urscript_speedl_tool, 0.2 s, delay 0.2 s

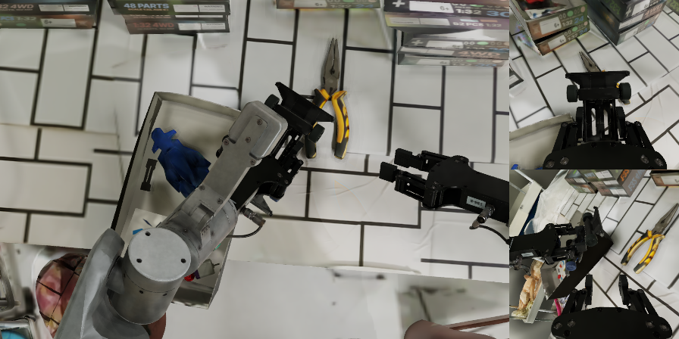R 165 889 166, -83 41 39, 56 65 52, 32. L 26 907 197, 49 60 64, 81 -2 -59, 38. Camera 1021, 0 98 18, 100 0 0

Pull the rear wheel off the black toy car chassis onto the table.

speedl(in_tool([-0.010, -0.015, 0.012, 0.01, 0.00, 0.00]), a=5) # right
rq_move(142) # right
speedl(in_tool([0.067, 0.042, 0.059, -0.12, 0.01, 0.10]), a=5) # left
rq_move(255) # left
